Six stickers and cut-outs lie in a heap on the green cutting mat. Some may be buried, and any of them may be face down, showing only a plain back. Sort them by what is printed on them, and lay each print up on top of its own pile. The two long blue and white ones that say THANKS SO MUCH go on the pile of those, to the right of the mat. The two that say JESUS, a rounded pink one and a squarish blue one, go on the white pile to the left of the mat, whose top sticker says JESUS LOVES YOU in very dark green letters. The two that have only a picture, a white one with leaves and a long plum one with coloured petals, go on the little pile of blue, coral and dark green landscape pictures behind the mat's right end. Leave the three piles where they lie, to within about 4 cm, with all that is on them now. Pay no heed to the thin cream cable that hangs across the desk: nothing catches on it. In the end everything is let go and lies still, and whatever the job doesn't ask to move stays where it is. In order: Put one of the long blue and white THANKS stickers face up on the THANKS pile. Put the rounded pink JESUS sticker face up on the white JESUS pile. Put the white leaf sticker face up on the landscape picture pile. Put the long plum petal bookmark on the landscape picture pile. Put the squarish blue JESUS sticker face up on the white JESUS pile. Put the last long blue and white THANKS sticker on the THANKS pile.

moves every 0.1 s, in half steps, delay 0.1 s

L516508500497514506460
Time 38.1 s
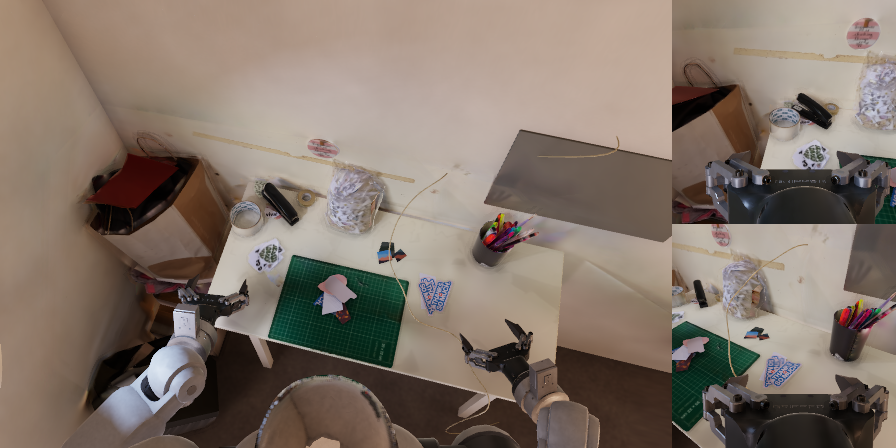C564 R578806337473556578595503530102e577767191 L441802364512556582599498487098e369760237

L532516501491528513460
L534518502490534517460e451438571
L537518504491534515477e454434577
L535520504492534517489
L534524502490534517500
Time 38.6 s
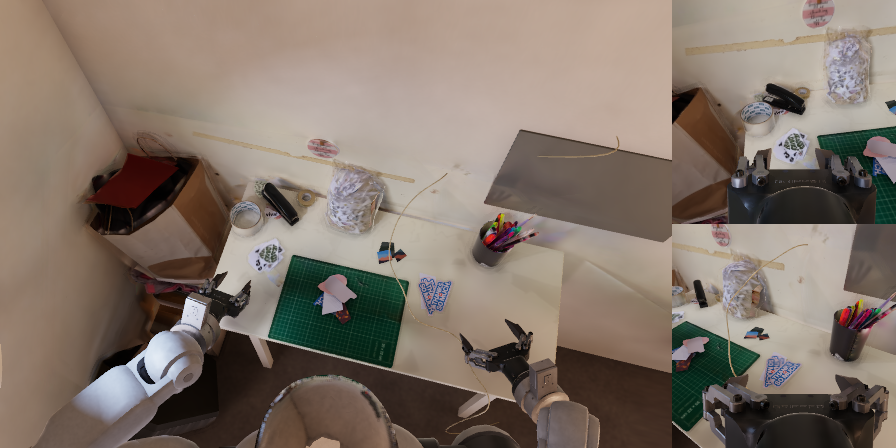C564 R578806337473556578595503530102e577767191 L450806363526564572592508460052e363751249

L535520504491534515500e488478562
L533518505491534515500e480446582
L531520505492534517500
L530522503490534517500
L532522503490534517500e499424603
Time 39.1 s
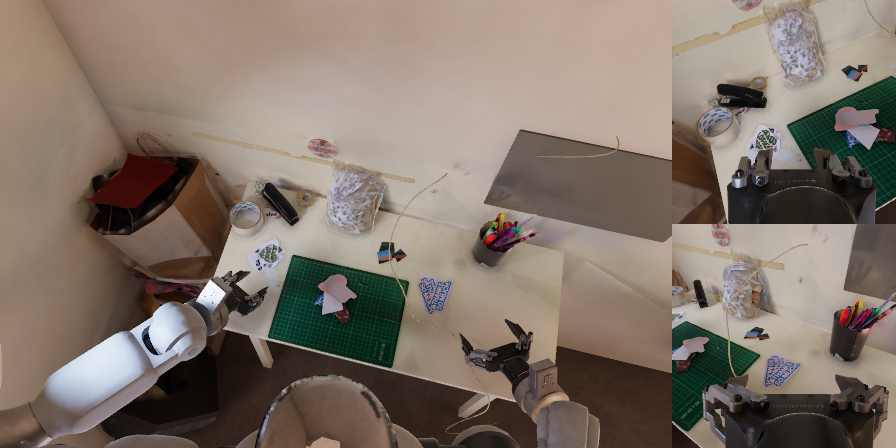C564 R578806337473556578595503530102e577767191 L461811363538574556573514433051e361741268

L531520505492534519500e507422604
L533522505492536519500e517424605
L533522505490536519500
L527520509492534519500
L529520509492532517500
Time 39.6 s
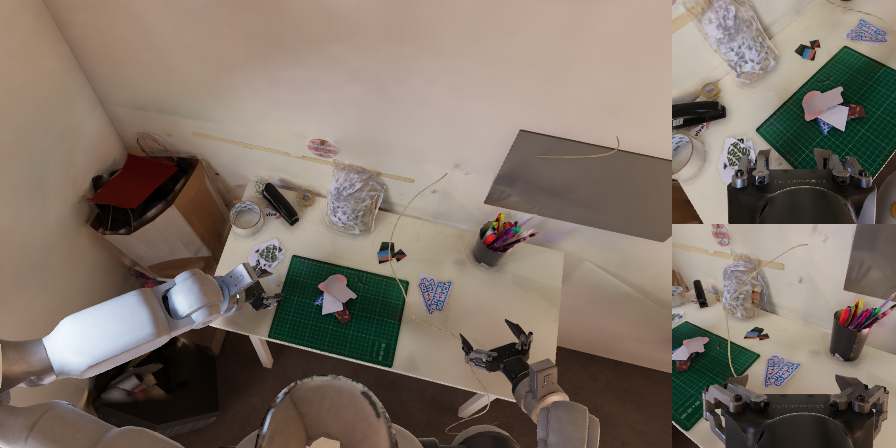C564 R578806337473556578595503530102e577767191 L471817363541584535543516411051e366725294

L529522507492532517500
L529520507492534517500
L531520507492534517500
L531518509492532517500e571444583
L533518509492532517500e583434584
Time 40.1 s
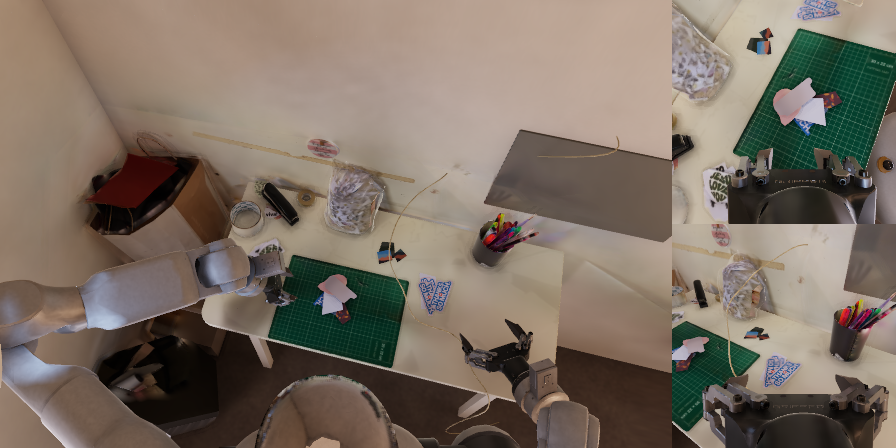C564 R578806337473556578595503530102e577767191 L481822362536592515511512401051e381715314

L528518513492534517500
L529520511492534517500
L529518513492532517500
L533518511492532517500e606454557
L531518513492532517500e614456553
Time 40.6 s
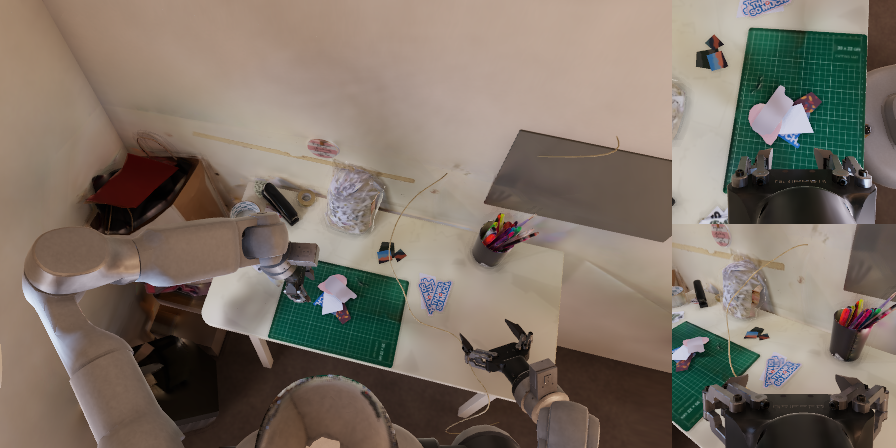C564 R578806337473556578595503530102e577767191 L490827362524597496478502402051e404705331

L528518515494534517500
L528518515494532517500
L533518511491532515500
L535520508491532515500
L517514512497518510500
